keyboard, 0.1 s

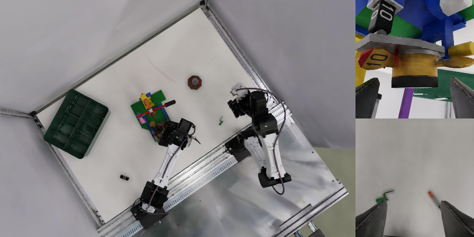R 273 1206 168, -42 74 52, 77 -1 64, 59. L -81 1315 43, -32 92 22, -31 11 -94, 74. Camera 1425, 0 100 8, 100 0 0

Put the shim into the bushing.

L> d1 r8 s1
